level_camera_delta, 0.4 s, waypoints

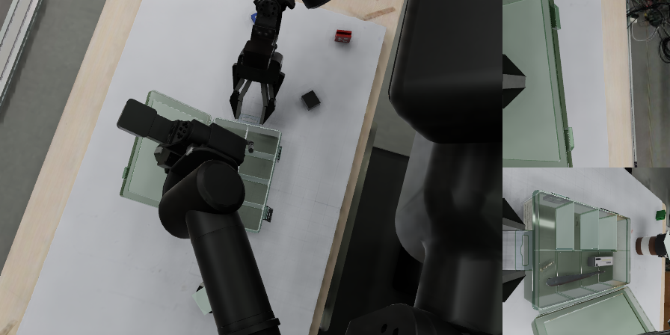R -1 1076 358, -17 65 -74, -98 0 22, 42. L -155 1014 264, -46 87 17, 34 0 94, 0. Camera 1103, 0 97 23, 100 0 0

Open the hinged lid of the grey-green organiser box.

R500500500500500500487 L489552504489500471500
